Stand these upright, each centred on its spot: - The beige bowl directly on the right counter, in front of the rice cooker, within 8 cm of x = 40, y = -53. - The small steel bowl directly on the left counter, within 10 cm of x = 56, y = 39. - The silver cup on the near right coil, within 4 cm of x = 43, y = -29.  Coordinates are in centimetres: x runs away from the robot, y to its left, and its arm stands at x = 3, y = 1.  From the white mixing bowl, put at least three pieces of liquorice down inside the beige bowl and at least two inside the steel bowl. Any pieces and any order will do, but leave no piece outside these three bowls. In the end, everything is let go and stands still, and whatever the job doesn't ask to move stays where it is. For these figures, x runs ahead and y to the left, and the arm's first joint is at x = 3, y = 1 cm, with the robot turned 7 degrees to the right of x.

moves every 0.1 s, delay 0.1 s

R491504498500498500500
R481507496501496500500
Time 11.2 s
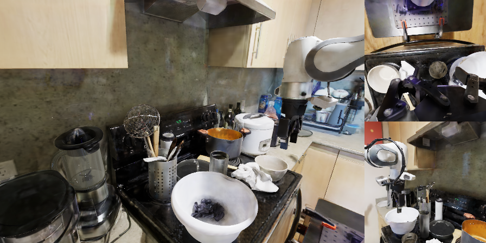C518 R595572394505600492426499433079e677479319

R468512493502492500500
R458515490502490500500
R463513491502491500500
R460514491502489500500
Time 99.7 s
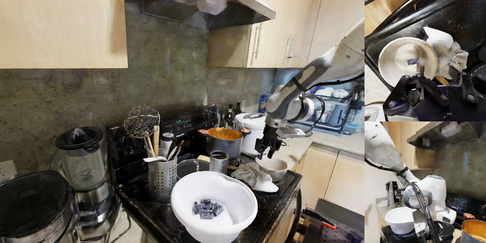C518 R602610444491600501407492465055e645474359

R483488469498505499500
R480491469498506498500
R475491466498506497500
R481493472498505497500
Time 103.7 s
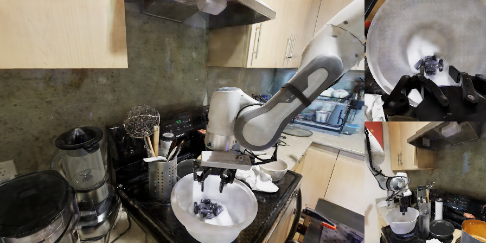C518 R529608381498600501400498502055e625476349

R497517499498502498500
R497514499498502498500
R497511499498502498500
R497509499499502498500
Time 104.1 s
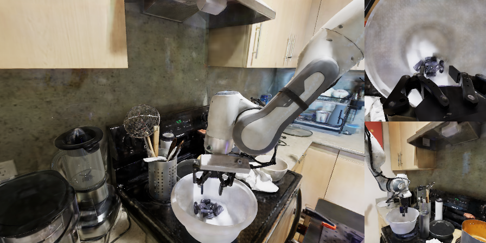C518 R529611381498600501400498502055e623477350

R497509499499502498500
R498509499499502498500
R498509500499502498500
R498509500499502498500
R498509500499502498500
R498509500499502498500
R498509500499502498500
R498508500
R498506499
R499503499
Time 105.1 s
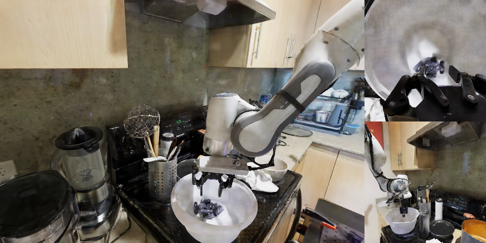C518 R528613381500600500400500503055e621478350

hold
R501499499
R501498499
R501498499
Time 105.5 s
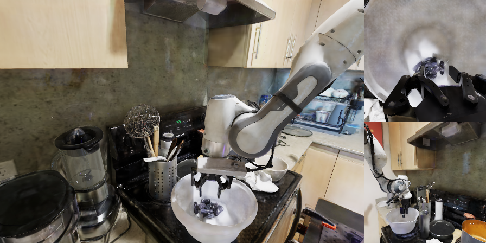C518 R528613381500600500400500504055e619479351

R502498499
R502498499
R502498498
R502498498
R502498498
R502508499
R502518499
R502532499
R501541500
R501537500
R502533501
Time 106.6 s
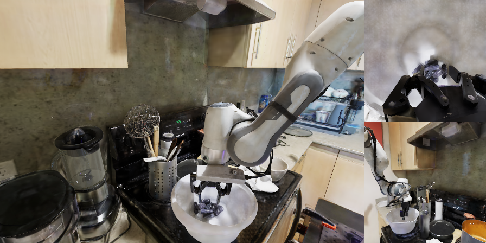C518 R528623381501600500400501504055e614481352

R501527501
R500522501
R500516501
R500513501
